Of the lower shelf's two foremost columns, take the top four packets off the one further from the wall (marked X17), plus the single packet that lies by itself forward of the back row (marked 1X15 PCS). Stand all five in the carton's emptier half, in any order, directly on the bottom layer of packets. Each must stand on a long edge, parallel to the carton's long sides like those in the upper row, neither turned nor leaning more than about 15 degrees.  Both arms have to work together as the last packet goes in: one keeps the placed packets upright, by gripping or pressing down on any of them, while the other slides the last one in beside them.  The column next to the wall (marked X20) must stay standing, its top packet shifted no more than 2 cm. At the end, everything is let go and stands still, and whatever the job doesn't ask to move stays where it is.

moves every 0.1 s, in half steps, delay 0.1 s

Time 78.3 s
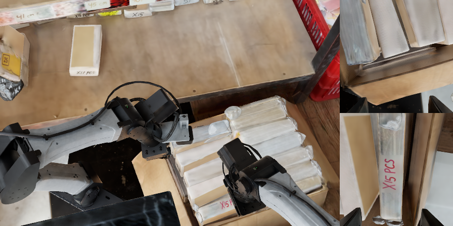C564 R544746306499600508536508407049 L497740339538593504511500401050

L510460497500506487500
L512460498502506487500
L513464500503506489500
L508476500501504491500
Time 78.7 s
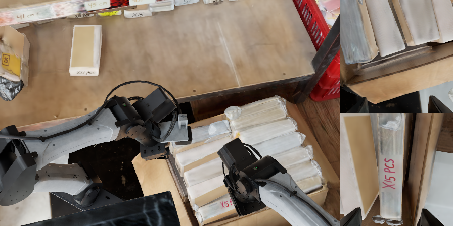C564 R544746306499600508536508407049 L497737338540592503509499400050

L504490499
hold
hold
hold
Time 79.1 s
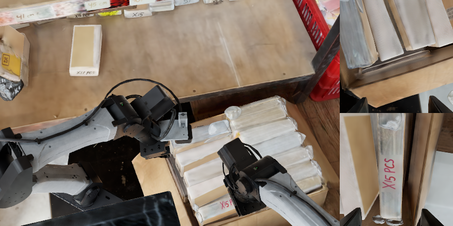C564 R544746306499600508536508407049 L498735338542591502507499400050

hold
hold
hold
hold
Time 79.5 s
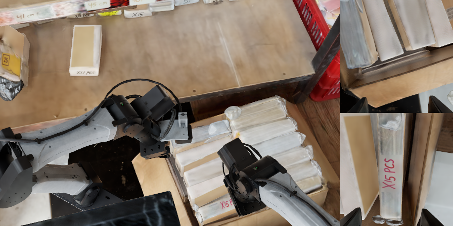C564 R544746306499600508536508407049 L498735338542591502507499400050

hold
hold
hold
hold
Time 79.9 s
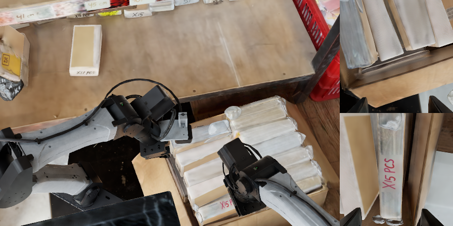C564 R544746306499600508536508407049 L498735338542591502507499400050

hold
hold
hold
